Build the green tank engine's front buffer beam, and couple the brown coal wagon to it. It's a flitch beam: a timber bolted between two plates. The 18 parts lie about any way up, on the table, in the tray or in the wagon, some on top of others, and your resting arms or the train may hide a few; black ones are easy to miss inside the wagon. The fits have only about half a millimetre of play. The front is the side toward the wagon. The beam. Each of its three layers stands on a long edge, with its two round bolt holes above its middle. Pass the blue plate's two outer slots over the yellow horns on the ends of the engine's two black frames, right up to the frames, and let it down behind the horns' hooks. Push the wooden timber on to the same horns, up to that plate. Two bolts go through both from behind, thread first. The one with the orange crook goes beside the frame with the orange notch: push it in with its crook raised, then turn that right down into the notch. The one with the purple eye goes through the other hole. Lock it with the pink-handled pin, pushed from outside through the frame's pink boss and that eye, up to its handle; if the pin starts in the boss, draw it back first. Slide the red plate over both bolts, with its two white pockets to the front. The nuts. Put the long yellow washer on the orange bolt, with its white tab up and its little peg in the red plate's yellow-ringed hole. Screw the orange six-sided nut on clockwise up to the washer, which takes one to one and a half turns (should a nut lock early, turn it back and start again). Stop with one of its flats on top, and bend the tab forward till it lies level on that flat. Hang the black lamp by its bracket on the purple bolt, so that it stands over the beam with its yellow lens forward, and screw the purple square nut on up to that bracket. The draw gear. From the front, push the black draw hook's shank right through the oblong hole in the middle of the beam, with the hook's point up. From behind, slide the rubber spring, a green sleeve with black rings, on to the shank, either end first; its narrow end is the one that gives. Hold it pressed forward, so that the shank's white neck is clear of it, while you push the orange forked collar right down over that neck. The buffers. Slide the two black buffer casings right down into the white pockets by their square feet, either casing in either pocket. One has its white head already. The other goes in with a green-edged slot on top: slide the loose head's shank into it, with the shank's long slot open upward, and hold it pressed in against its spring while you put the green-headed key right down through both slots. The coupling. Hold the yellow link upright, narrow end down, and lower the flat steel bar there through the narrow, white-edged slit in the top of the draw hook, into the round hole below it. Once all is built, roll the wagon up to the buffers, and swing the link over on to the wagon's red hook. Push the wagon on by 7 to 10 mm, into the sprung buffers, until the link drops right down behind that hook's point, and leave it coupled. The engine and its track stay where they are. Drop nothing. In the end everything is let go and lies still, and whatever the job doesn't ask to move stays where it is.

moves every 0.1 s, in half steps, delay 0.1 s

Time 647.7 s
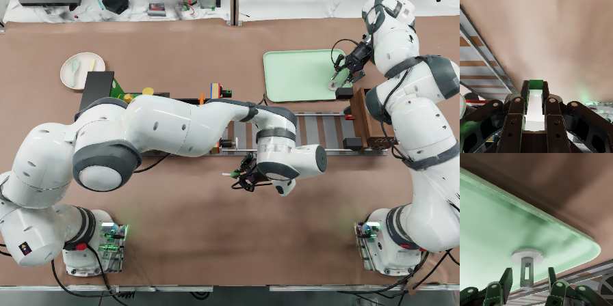C569 R612753430446571454566500424044e619659358 L503736322440579512489507401015e437630309

R490510498504506502500 L466368546536476482490
R492506500504506502500 L462370550538474482490
R492504500504506502500 L459374558540472480490
R492504500504506502500 L459376564540472478490
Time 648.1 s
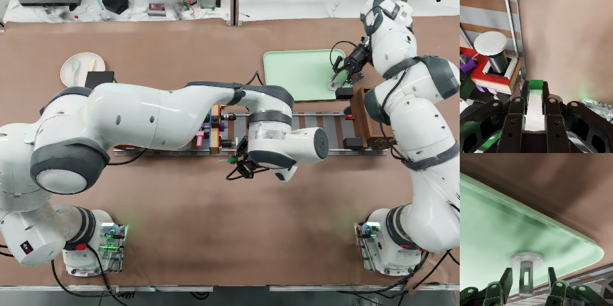C569 R611755429446571454565500424044e618660358 L500713329446582520503525403015e427616305

R492504500504506502500 L457382574542468474490
R492504500504506502500 L457388584546466472490
R492504500504506502500 L457398596548464466490
R494504498 L459408606552464460490
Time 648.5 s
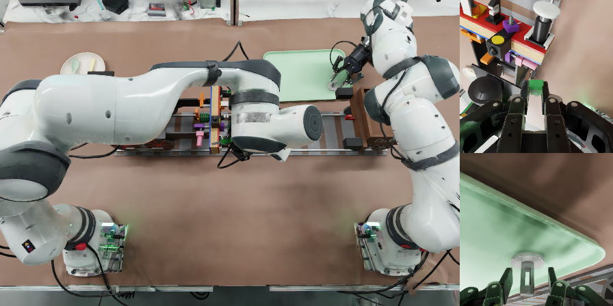C569 R611756430446571455564500423044e618660357 L495695339451583527522542412015e416606300

R494502496 L455420618554462456490
R496498496 L451430626556460453490
R498492498 L447446632556458451490
R500490500 L445458634556456447490
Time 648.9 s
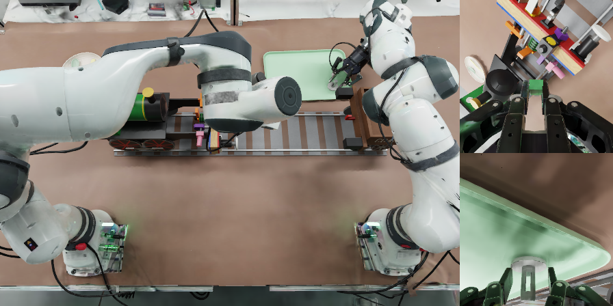C569 R610757429445571456563500422044e616659357 L490683355461584537550553431015e405598295

R502492500 L445476634555456442490
R504494500 L447488630553456440490
R504496500 L449500622549458440490
L451508616545460440490
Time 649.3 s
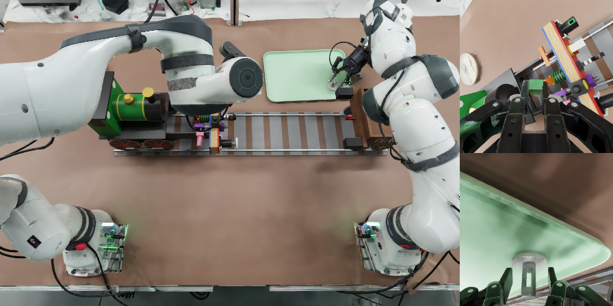C569 R610756429444571457562501422044e616658357 L482680375474582550578549461015e395594290

L457514604541464440490
L463518594537466440490
L471516576530472446490
L477512562524478452490
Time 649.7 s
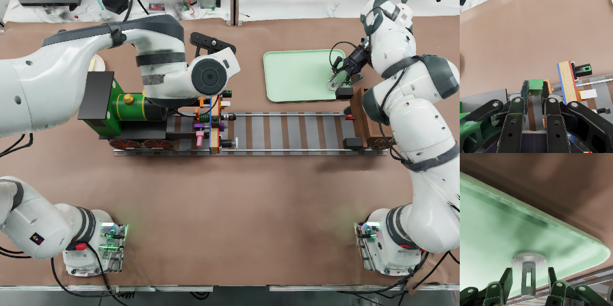C569 R610756429444571457562501422044e616658357 L476684391485578561595528488015e390592289

L484506552522482456490
L486504550522482458490
L492498534516488470490
L496492518510496482490
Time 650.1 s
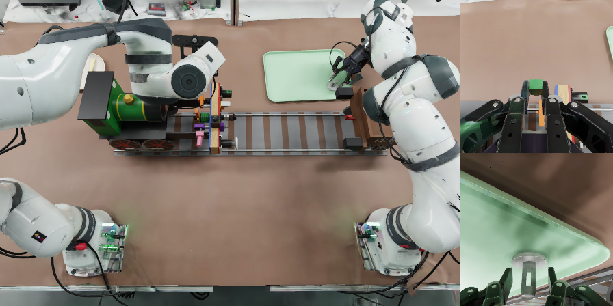C569 R610756429444571457562502422044e616658357 L473687399492574567600510500015e388592290

L504488508506502490490
L508484504506504494490
L508484504506504494490
L506484504506504496490
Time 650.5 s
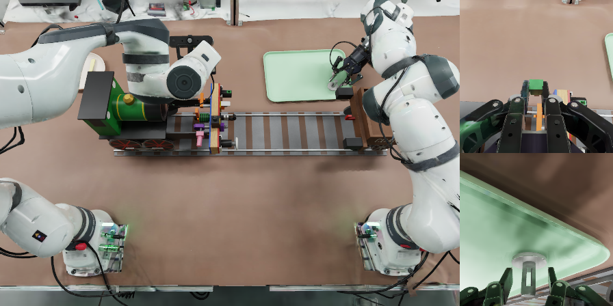C569 R610756429444571457563502422044e616658357 L471688400494573568600504504015e388592291

L506484504506504496490
L506484504506504496490
L506484504506504496490
L506484504506504496490
L506484504506504496490
L504486504506504496490
L502490502
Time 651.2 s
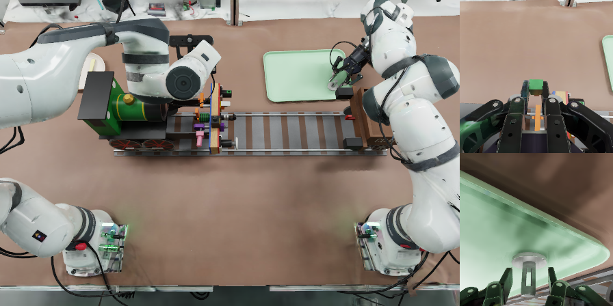C569 R610756429444571457563502422044e616658357 L472687401495572569600503504015e388592291

L500496498
hold
hold
hold
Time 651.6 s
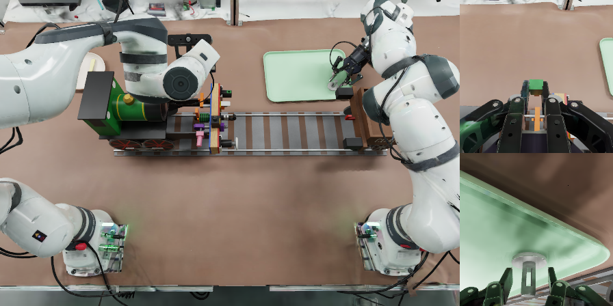C569 R610756429444571457563502422044e616658357 L472686401497571570600502503015e387592290

hold
R500500500500498500460
R500500500500498500460
R500500500500498500460
R500500500500498498470
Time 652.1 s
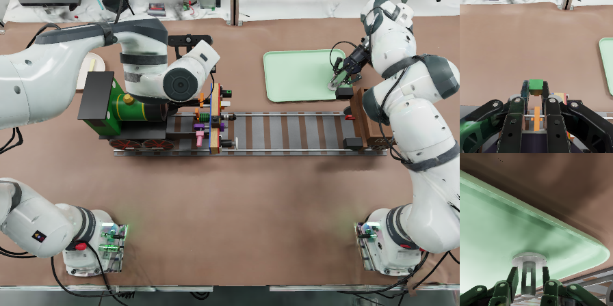C569 R610756429444571457563502422023e616658357 L472686401497571570600502503015e387592290

R500502500500498498484
R500502500500498498484
R502502500500500498484
R502502500
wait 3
R502474498
R500446496
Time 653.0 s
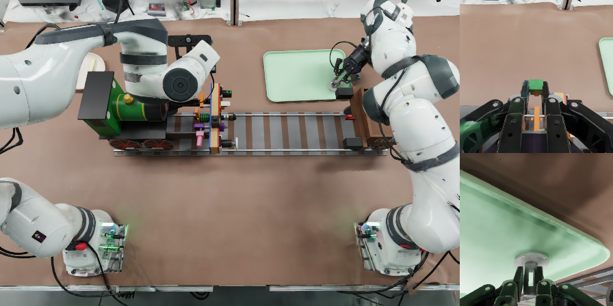C569 R610756429445571457563502422017e616658357 L472686401497571570600502503015e387592290

R498418496
R494400494500500502490
R492392492
R492394492
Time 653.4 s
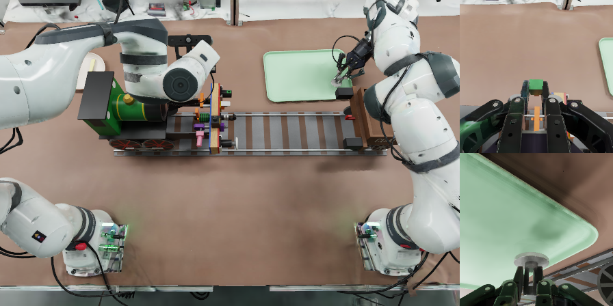C569 R611746430447572456565502424017e615653356 L472686401497571570600502503015e387592290

R492426490496504504490
R492458492496506502490
R492484492496506500490
R494498492494506500490
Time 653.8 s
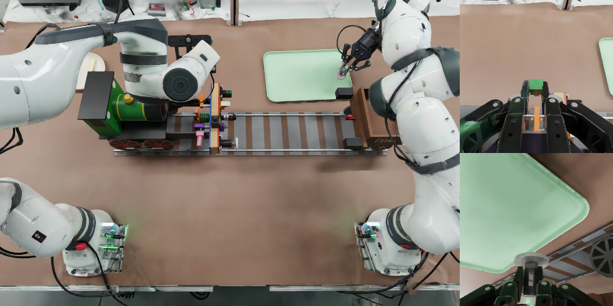C569 R611735430446572457565504424017e615647354 L472686401497571570600502503015e387592290

R494500492494506500490
R494500494496504500490
R492498496496504500490
R492498496
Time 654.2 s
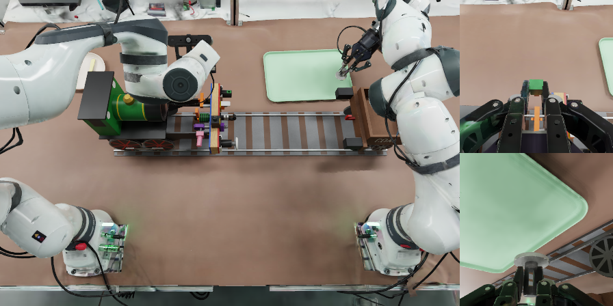C569 R611735429445572456565503424017e615647354 L472686401497571570600502503015e387592290

R492498496
R492498496
R492498498
R494498498
R494498498
R494498498
R494498498
R494498498
R494498498
R494498498
R494498500
R496498500
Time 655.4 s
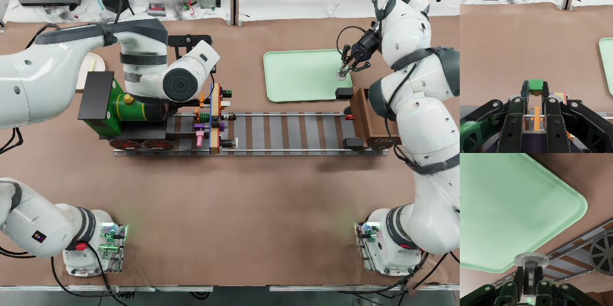C569 R611735429445571456564502423017e615647354 L472686401497571570600502503015e387592290

R496496500
R498496500
R498496500
R498496500
R498496500
R500498500500502498490e500494498
R504504498498504494490e502488496
R512510492496506488490e506480494
R520518490494508482490e510470492
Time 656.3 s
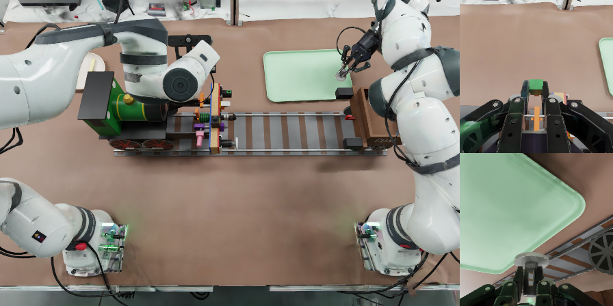C569 R611736428446571455563499423017e615647354 L472686401497571570600502503015e387592290

R524524490494510476490e516460490
R526522492494512470490e522450486
R526518494498510466490e526440482
R522510500502508464490e528432478
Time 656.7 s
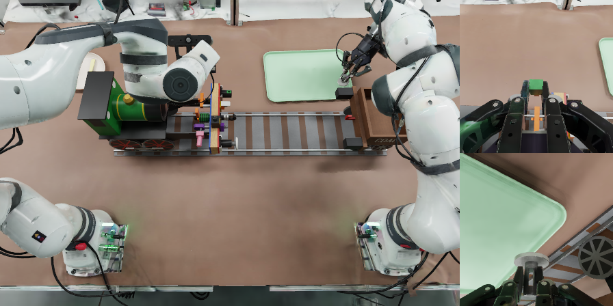C569 R615741425457577453560486421017e616642352 L472686401497571570600502503015e387592290

R514498508510504462490e530426472
R504486520516500462490e530422466
R494472532524494462490e528420462
R484458546532492464490e528420458
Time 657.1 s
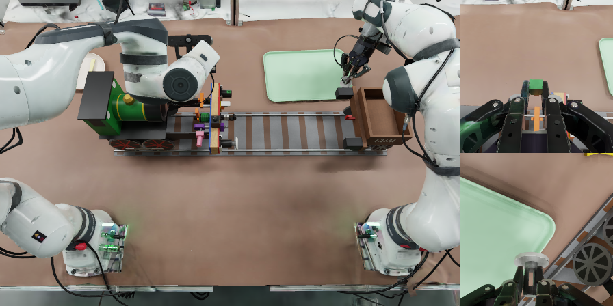C569 R616742425476586455556475421017e618633348 L472686401497571570600502503015e387592290

R473444558540490468490e526422454
R465432564544488474490e524426452
R459424566546486478490e524432452
R457422564544488484490e522440456
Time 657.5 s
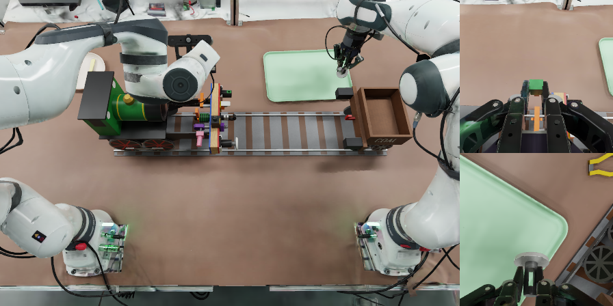C569 R610735433497596472558479422017e620623342 L472686401497571570600502503015e387592290

R461428558540490488490e522452462
R472440548532492492490e520464470
R490460536524496496490e518476482
R506480526514500500490e516488492
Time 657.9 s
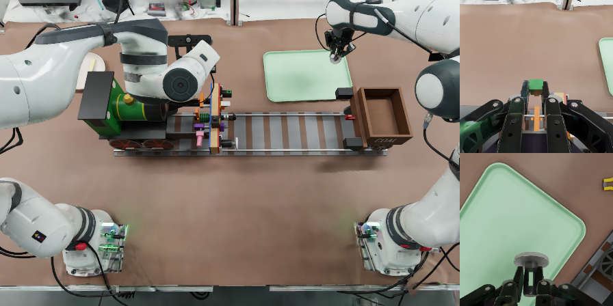C569 R601724439505599489563488423017e621616336 L472686401497571570600502503015e387592290

R520494520508504502490
R526500518504504502490
R526502518504504502490
R522500518
